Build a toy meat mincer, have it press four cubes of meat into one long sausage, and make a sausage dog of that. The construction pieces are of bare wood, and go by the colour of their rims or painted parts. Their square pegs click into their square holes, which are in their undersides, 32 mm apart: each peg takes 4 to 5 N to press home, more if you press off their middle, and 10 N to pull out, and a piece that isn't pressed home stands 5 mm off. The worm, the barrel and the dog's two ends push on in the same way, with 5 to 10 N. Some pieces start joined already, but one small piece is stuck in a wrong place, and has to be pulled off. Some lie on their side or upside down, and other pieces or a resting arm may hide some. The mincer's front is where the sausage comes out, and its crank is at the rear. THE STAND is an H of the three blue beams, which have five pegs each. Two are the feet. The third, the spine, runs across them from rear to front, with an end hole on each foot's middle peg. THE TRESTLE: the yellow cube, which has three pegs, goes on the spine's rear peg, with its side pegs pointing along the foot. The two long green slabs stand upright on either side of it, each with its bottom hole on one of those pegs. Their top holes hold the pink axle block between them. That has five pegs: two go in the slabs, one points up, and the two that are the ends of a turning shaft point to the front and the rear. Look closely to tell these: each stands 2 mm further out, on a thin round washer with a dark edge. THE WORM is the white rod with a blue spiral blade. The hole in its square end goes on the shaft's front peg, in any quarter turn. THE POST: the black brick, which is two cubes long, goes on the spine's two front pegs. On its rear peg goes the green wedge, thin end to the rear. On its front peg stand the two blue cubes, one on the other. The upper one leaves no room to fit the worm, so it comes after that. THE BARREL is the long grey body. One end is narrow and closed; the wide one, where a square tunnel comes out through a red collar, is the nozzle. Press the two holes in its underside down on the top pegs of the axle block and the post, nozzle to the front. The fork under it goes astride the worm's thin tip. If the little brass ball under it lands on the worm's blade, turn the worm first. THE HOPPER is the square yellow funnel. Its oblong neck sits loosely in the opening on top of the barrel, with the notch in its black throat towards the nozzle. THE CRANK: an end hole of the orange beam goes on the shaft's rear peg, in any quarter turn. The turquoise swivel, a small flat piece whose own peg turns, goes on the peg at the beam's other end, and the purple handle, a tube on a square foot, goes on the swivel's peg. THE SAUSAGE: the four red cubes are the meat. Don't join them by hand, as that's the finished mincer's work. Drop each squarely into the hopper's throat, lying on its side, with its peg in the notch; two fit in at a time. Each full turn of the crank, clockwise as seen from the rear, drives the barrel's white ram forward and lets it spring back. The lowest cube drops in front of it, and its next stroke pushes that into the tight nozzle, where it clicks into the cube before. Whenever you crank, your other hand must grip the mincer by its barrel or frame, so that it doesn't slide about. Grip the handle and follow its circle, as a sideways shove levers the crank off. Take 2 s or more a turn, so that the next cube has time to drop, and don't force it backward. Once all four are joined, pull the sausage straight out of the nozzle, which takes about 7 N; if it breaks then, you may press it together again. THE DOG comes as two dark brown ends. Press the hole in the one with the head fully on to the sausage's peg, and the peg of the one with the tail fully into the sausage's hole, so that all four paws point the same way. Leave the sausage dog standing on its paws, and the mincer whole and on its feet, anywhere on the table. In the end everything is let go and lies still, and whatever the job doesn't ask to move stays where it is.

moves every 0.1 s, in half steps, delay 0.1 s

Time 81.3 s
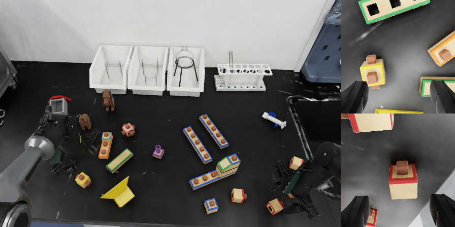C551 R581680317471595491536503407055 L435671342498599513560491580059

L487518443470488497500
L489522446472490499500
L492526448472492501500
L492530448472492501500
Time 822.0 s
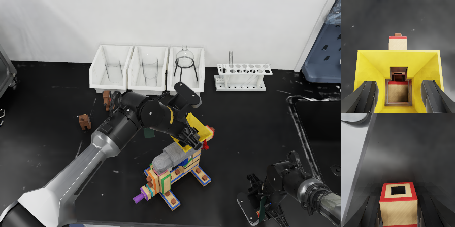C551 R568688312504600500460501592031 L514633345550579537560499420041

L500494500
L502486502
R500502500500500500526 L502464500502500498500
R500502502500500500526 L502446500
R500500502500500500521 L506432496506500494500
R500494500 L512426491510500490500
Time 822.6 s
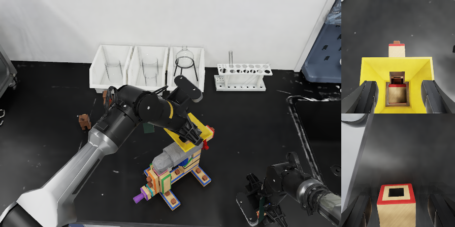C551 R568689313504600501460500592055 L515624344552576539559500419041

R500492500 L512444493510498492500
R502484500 L521440485512500489505
R502474502 L533430472515502485505
R502466502 L540420466521502483500
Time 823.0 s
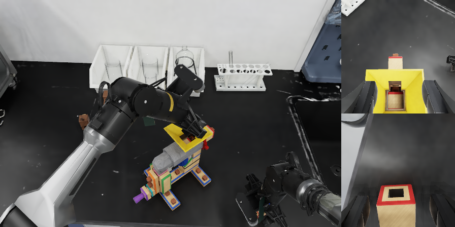C551 R568689312504600501460501591056 L518616343556571542559501419045

R502468504 L529436477517500485500
R504458504 L541452472515502485506
R504446504500502500500 L554466465515504483506
R506444504 L556474465513504485500
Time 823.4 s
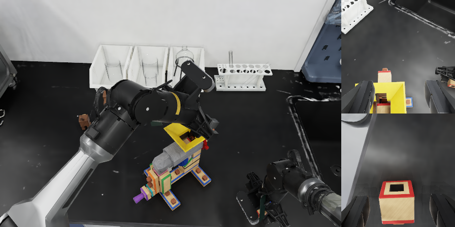C551 R568685313504600500460501591056 L524608337563563546557503418050

R516448505502508500500 L556502463508504490507
R526452507504512500500 L556524465504504494506
R532454508506516502500 L558538463502504496500
R524462507504512502500 L543526476
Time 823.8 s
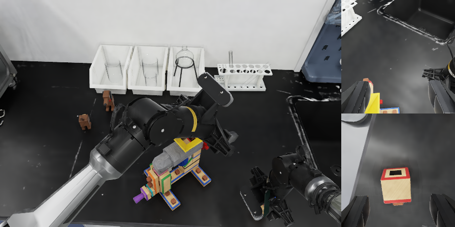C551 R570679314504600502464500593056 L533612330566561544553503415056

R532468508506514502500 L537530478502502498506
R543470510506520502500 L539538476500502500506
R553470512508524504500 L543550472500504500500
R543474510508520502500 L539540474
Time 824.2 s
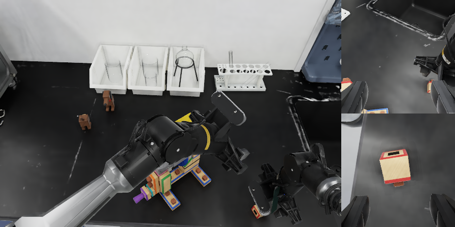C551 R576677315503600504473497596056 L539619324567562541551501414061

R544474508508522502494 L537548478500502502500
R548474508510524504494 L537554478500502504500
R556474507512528503500 L541568476498504506500
R544478506510522502500 L535560482
